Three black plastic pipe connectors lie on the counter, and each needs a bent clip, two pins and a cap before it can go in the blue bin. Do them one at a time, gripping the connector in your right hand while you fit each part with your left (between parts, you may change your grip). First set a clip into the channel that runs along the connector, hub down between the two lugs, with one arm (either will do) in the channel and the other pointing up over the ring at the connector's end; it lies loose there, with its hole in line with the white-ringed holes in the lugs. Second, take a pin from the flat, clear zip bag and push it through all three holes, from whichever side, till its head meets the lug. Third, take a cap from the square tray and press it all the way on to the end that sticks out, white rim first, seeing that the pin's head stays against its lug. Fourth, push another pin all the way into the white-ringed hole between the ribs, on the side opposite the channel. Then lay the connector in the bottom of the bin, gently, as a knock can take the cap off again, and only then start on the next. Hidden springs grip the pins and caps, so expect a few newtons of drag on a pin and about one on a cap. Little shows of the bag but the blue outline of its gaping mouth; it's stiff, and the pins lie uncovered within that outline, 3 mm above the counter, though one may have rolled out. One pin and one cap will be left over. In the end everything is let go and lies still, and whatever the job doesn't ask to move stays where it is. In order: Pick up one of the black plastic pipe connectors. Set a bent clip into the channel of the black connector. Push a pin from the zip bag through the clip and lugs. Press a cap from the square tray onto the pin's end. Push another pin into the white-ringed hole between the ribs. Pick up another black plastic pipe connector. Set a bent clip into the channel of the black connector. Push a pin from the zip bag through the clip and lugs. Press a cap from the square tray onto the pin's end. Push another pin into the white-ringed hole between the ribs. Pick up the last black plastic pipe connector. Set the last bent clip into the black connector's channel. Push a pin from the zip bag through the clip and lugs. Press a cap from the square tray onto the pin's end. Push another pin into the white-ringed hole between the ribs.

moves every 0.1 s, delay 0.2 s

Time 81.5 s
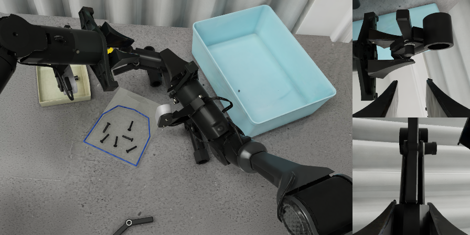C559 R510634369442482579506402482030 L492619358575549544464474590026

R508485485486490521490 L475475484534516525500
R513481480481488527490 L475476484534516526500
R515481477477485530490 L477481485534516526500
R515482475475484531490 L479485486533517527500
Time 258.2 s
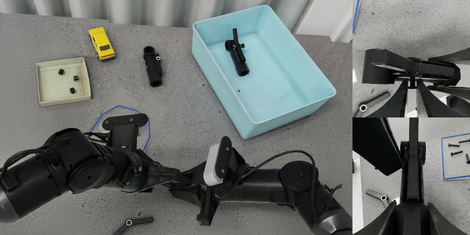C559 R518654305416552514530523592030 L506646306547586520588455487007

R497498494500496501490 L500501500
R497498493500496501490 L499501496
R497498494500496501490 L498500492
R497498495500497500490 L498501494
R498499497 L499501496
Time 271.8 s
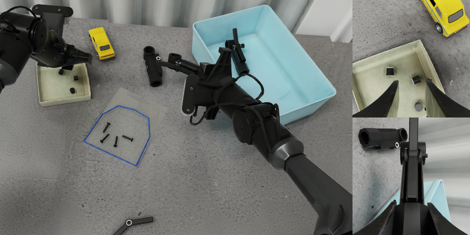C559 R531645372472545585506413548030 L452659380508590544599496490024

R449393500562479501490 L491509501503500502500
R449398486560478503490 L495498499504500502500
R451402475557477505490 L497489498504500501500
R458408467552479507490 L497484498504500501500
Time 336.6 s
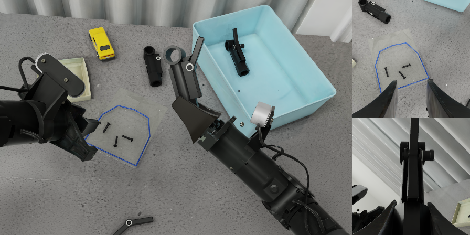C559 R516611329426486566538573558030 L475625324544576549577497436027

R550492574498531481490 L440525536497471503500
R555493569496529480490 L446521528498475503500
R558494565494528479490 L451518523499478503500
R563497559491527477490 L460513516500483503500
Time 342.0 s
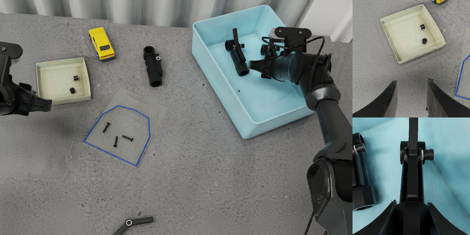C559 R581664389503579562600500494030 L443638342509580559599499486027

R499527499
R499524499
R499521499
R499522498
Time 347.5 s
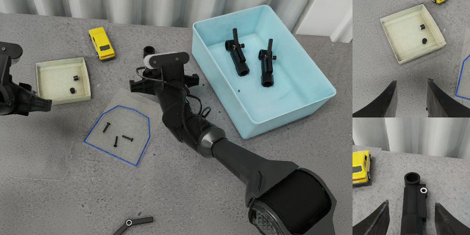C559 R507659380479542588597503522046 L443638342509580559599499486027

R498516497498498496500
R497514497498498496500
R497515497498498497500
R497515497498498497500
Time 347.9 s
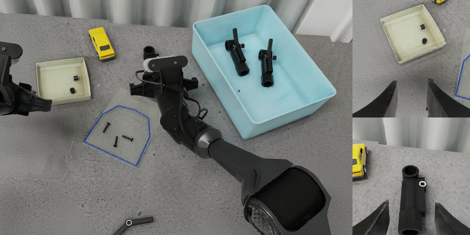C559 R507662380480543588598502521046 L443638342509580559599499486027

R497515497497498497500
R497515497497498496500
R497515497498497496500
R497514497498497497500
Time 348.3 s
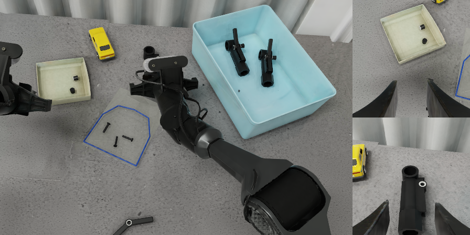C559 R508662380480543588598502521046 L443638342509580559599499486027

R496514497498497497500
R497515497497498497500
R497515497497498496500
R497515497497498496500
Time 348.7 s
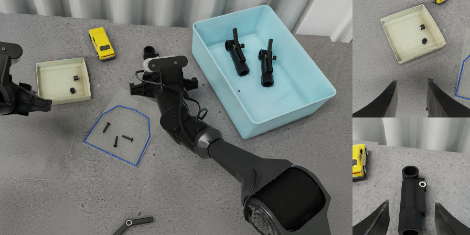C559 R507662380480543588598502521046 L443638342509580559599499486027

R497514497498497496500
R496513497498497497500
R496514497498497497500
R496514497498497497500
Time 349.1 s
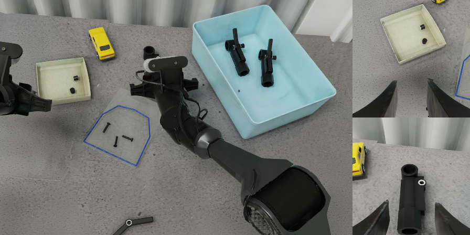C559 R508662380481543588598502521046 L443638342509580559599499486027

R496514497498497497500
R497514497498497497500
R497514497498497496500
R497515497497498496500
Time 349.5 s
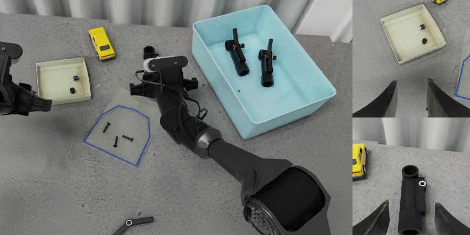C559 R507662380480543588598502521046 L443638342509580559599499486027

R497515497497498496500
R497515497498498497500
R496514497498497497500
R496513497498497497500
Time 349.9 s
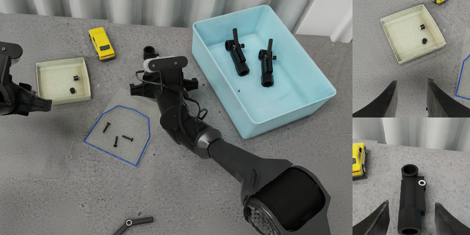C559 R508662380481543588598502521046 L443638342509580559599499486027

R497514497498497496500
R497514497498497496500
R497514497498497497500
R497514497498497497500
R497514497497497497500
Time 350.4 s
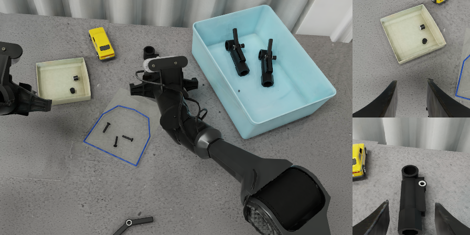C559 R507662380480543588598502521046 L443638342509580559599499486027

R497515497497498496500
R497515497497498496500
R497514497498497497500
R496513497498497497500
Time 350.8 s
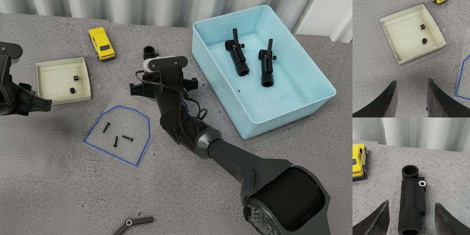C559 R508662380481543588598502521046 L443638342509580559599499486027

R496513497498497497500
R497514497498497496500
R497514497497498497500
R497514497497497497500
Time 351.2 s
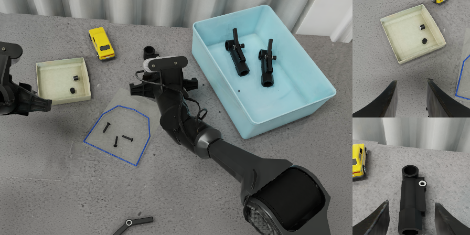C559 R507662380480543588598502521046 L443638342509580559599499486027

R497514497498497496500
R496514497498497497500
R497514497498497497500
R497514497498497497500
R497514497497497496500
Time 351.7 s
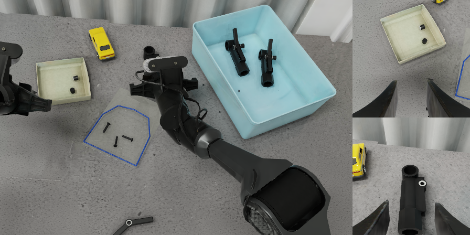C559 R507662380480543588598502521046 L443638342509580559599499486027

R497515497497498496500
R497515497497498496500
R497514497498497497500
R496513497498497497500
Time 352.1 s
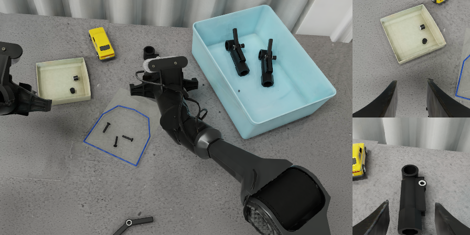C559 R508662380481543588598502521046 L443638342509580559599499486027

R496513497498497497500
R497514497498497497500
R497514497498498497500
R497514497497498497500
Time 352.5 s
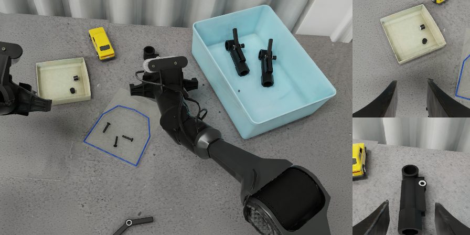C559 R507662380480543588598502521046 L443638342509580559599499486027

R497514497497497496500
R497514497498497496500
R496513497498497497500
R496513497498497497500
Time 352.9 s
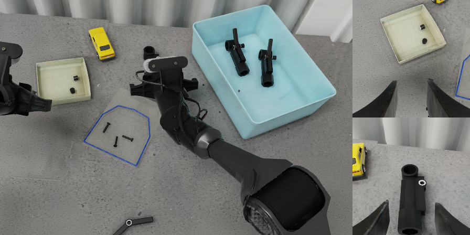C559 R508662380481543588598502521046 L443638342509580559599499486027

R497514497498497497500
R497514497498497497500
R497514497497498497500
R497515497497498496500
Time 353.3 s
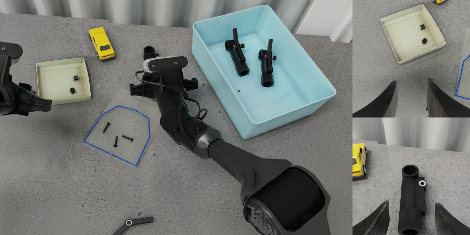C559 R507662380480543588598502521046 L443638342509580559599499486027

R497514497497498496500
R497513497498497497500
R496513497498497497500
R496513497498497497500
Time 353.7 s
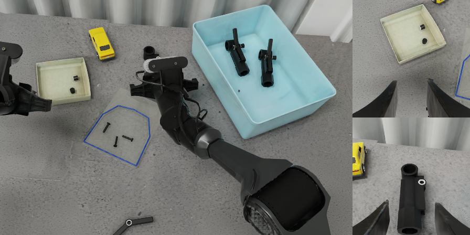C559 R508662380481543588598502520046 L443638342509580559599499486027

R497513497498497497500
R496513497498497497500
R497513497498497497500
R497513497498497496500
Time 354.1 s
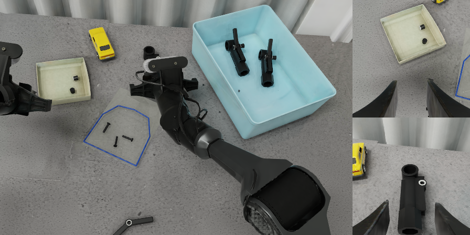C559 R508662380481543588598502521046 L443638342509580559599499486027

R497514497498497496500
R497514497498497496500
R497514497498498497500
R497514497497498497500
R497514497497498497500
R497514497498497497500
R497513497498497496500
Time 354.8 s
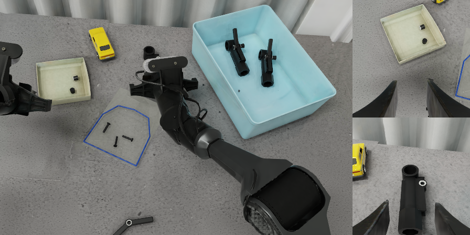C559 R508662380480543588598502521046 L443638342509580559599499486027

R496513497498497496500
R497514497498497496500
R497514497498497497500
R497514497498498497500
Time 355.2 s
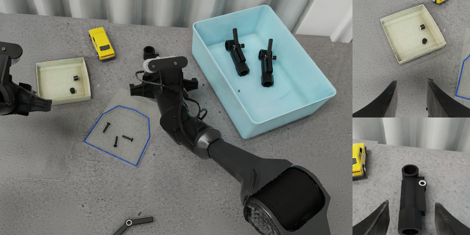C559 R507662380480543588598502521046 L443638342509580559599499486027

R497514497497498497500
R497514497497498496500
R497514497498498497500
R496513497498497497500
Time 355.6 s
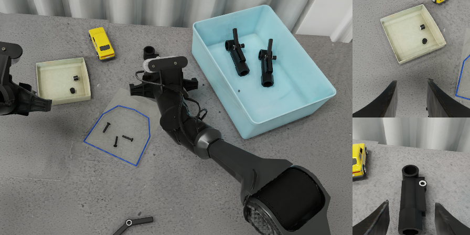C559 R508662380480543588598502521046 L443638342509580559599499486027

R496513497498497497500
R497513497498497496500
R497513497498497496500
R497513497498497497500
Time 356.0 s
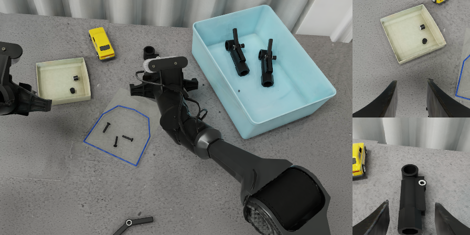C559 R508662380481543588598502521046 L443638342509580559599499486027

R496513497498497497500
R497513497498497497500
R497514497498497496500
R497514497498497497500
R497514497497498497500
R497514497497498497500
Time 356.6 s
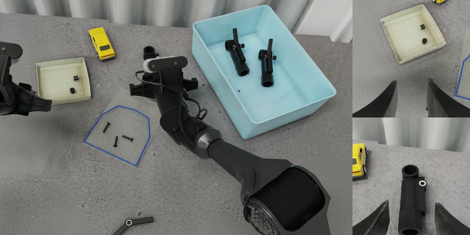C559 R507662380480543588598502521046 L443638342509580559599499486027

R497514497497497496500
R497513497498497496500
R496513497498497497500
R496513497498497497500
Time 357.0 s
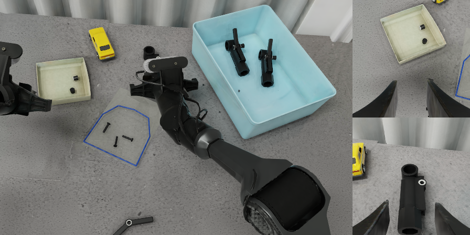C559 R508662380481543588598502521046 L443638342509580559599499486027

R496513497498497497500
R497513497498497497500
R497513497498497497500
R497513497498497497500
R497514497498497496500
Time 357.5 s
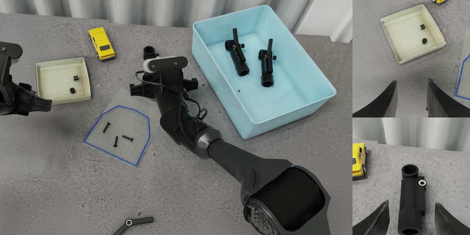C559 R507662380480543588598502521046 L443638342509580559599499486027

R497514497497497496500
R497514497497498496500
R497514497497498497500
R497513497498497497500
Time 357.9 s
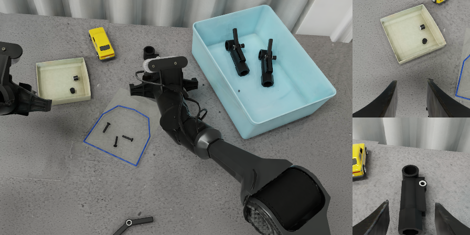C559 R507662380480543588598502521046 L443638342509580559599499486027

R496512497498497497500
R496512497498497497500
R496513497498497497500
R496513497498497497500
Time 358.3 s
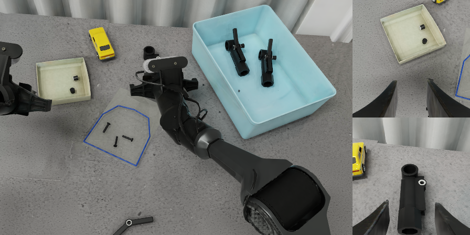C559 R508662380481543588598501521046 L443638342509580559599499486027

R496518499498497496512
R495522501497496496512
R494528504497496495507
R494531506496496494500
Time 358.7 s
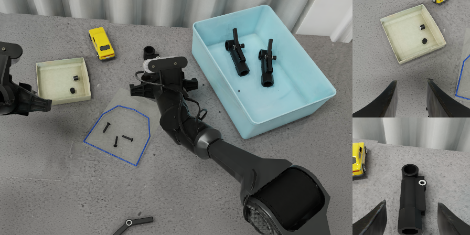C559 R507663380481543588598501521054 L443638342509580559599499486027

R494529507497496495500
R495526506498496496500
R495521505498496497500
R496517503498497498500
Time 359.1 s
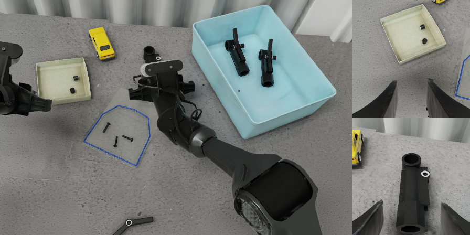C559 R507670382481546587597498522058 L443638342509580559599499486027

R496513502498497498500
R497511500499498498500
R497509500499498498500
R498509499499498498500
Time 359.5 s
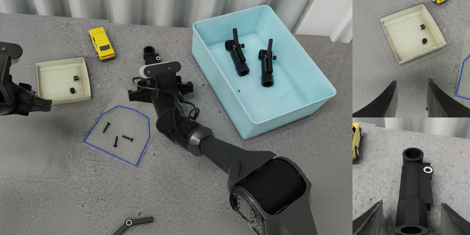C559 R506672383480546587597498523058 L443638342509580559599499486027

R498508499499498498500
R498508499499498498500
R498509499499498498500
R498509499499498498500
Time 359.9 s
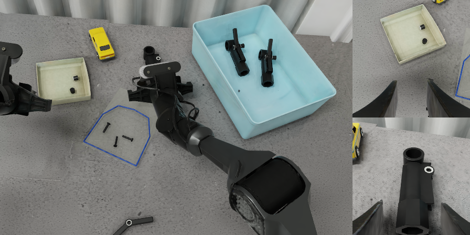C559 R506672383480546587597498523058 L443638342509580559599499486027

R498509499499498498500
R499509499498498498500
R499509499498498497500
R499509499498498497500
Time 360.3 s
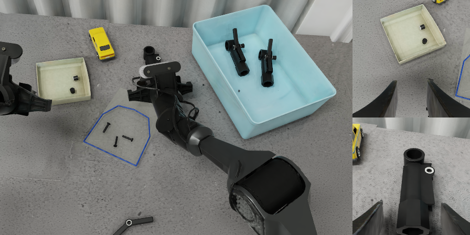C559 R506672383480546587597499523058 L443638342509580559599499486027

R499509499499498498500
R498509499499498498500
R498509499498498498500
R499509499498498497500
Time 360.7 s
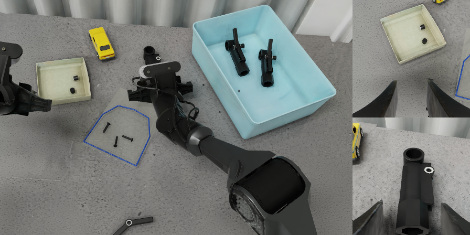C559 R506672383480546587597498524058 L443638342509580559599499486027

R499509499498498498500
R499509499498498498500
R498509499499498498500
R498509499499498498500
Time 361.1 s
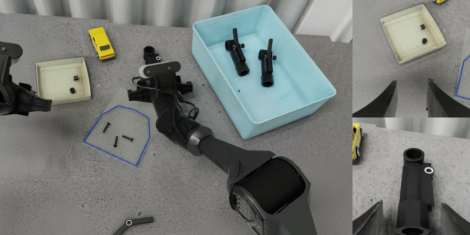C559 R506672383480546587597498523058 L443638342509580559599499486027

R499509499499498498500
R499509499498498498500
R499509498498498497500
R499510498498498497500
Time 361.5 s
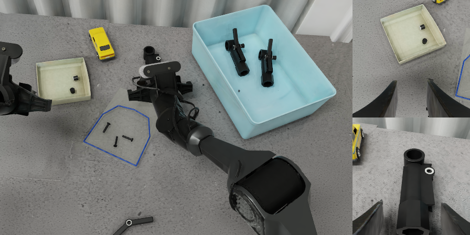C559 R506672383480546587597499524058 L443638342509580559599499486027

R499510499498498498500
R499509499499498498500
R498509499499498498500
R499511499499498498500
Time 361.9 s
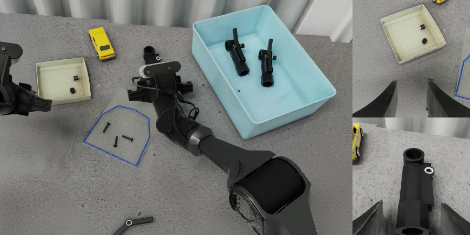C559 R506672383480546587597499523058 L443638342509580559599499486027

R499513499499498498500
R500515500
R501516500
R502515500499499497500
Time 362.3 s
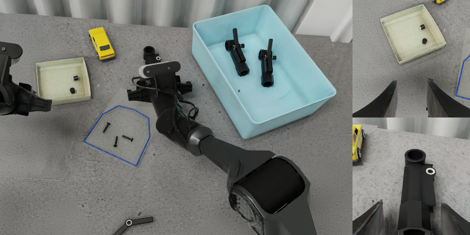C559 R505672383479545587597499524058 L443638342509580559599499486027

R502515500
R502513499
R502511499
R503510499
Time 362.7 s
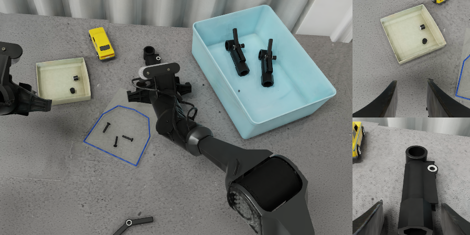C559 R505674384478545586597499525058 L443638342509580559599499486027

R503510499
R503510499
R503510499
R503510499
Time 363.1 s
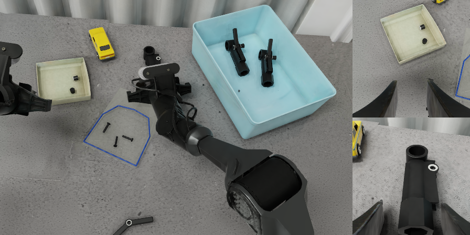C559 R505674384478545586597499525058 L443638342509580559599499486027

R502509499
R502509499
R502509499
R502509499
R502509499
R502509499
R502508498
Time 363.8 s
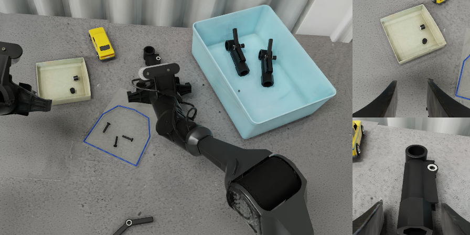C559 R505674384479545587597499525058 L443638342509580559599499486027

R501508498
R501508498
R502508498
R501508498
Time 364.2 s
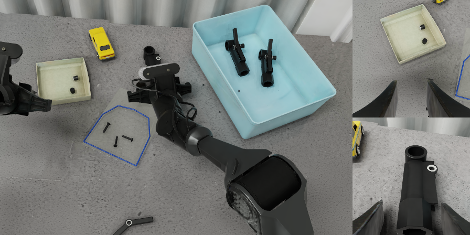C559 R505674384479545587597498525058 L443638342509580559599499486027

R501508498
R502508498
R502508498
R501508498
R501508498
R501508498
R502508498
R502508498498500499460
R501508498498500499460
R501508498498500499460
R501507498498500499471
R501507498498500499471
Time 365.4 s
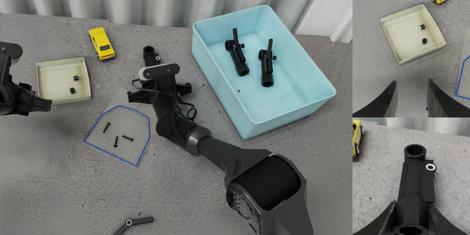C559 R505675384479545587597498525030 L443638342509580559599499486027

R501507498498500499471
R501507498
R500507498
R500507498
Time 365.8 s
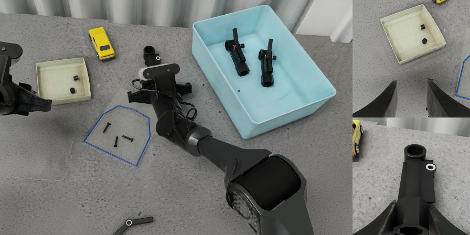C559 R506675384479545587597498524030 L443638342509580559599500486027

R500506498
R500507498
R500506498
R500506498
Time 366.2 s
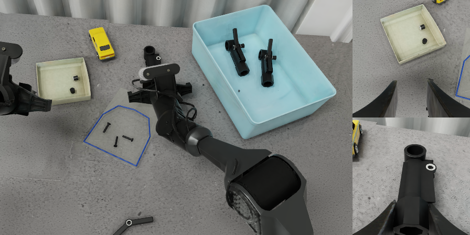C559 R506675384479545587597498524030 L443638342509580559599500486027

R499506498
R500506498
R500507498
R500507498
R500506498
R500506498
R500507498
R500506498
R500506498
R500507498
R500507498
R500506498
R500506498
R500507498
R499506498
R500506498
R500506498
R500506498
R499506498 L500491499
R499507498 L500482499
R500506498 L513483496498505501500
R500506498 L526489492497511502500
R499506498 L545504485494520504500
R499506498 L559515480492526505500
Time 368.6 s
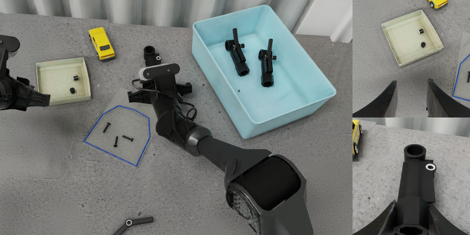C559 R506675384480545587597497524030 L444633342510580559599500484027

R499506498 L568522473491531505500
R500506498 L572525467491533505500
R500506498 L571526460491534506500
R499506498 L569529454490534506500
